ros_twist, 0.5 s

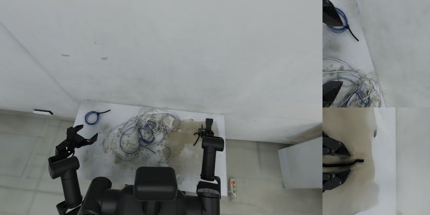R 517 -333 16, 51 1 -86, 1 -100 0, 30. L 374 441 257, 76 -30 -58, -38 -92 -3, 108. Camera 69 -16 1363, 41 2 -91, 10 -100 2

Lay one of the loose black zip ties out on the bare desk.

right_twist: {linear: {x: 0.000, y: -0.001, z: 0.004}, angular: {x: 0.00, y: -0.01, z: 0.00}}
right_gripper: {position: 0.000}
left_twist: {linear: {x: 0.000, y: 0.000, z: 0.000}, angular: {x: 0.00, y: 0.00, z: 0.00}}
left_gripper: {position: 0.108}
